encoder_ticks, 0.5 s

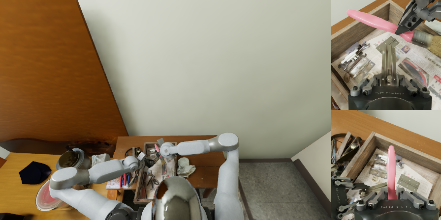R joints 34 74 -77 107 152 -19 61, 452 83 179, 38 21 -90, 45 -89 -2, 18. L joints 143 22 -75 -122 -88 25 -11, 423 137 95, 40 -44 -80, -72 -69 2, 32. Camera -60 22 1208, 70 1 -71, -1 -100 -2
2438,2887,1173,3269,3778,1833,2743,18,3673,2294,1193,656,1043,2331,1926,32

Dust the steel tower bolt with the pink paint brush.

2382,2881,1197,3349,3818,1924,2846,0,3730,2354,1237,704,1060,2241,1908,0
